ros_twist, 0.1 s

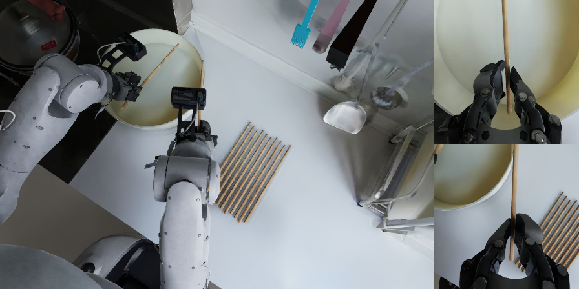R 452 39 127, 55 32 -77, 50 -87 -1, 5. L 476 249 76, 49 -6 -87, -11 -99 0, 5. Camera 264 -132 852, 24 15 -96, 53 -84 0

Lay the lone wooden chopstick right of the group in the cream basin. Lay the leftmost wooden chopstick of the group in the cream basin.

right_twist: {linear: {x: 0.012, y: 0.035, z: 0.002}, angular: {x: -0.06, y: 0.02, z: 0.09}}
right_gripper: {position: 0.000}
left_twist: {linear: {x: 0.005, y: 0.020, z: -0.037}, angular: {x: 0.04, y: 0.01, z: -0.01}}
left_gripper: {position: 0.000}
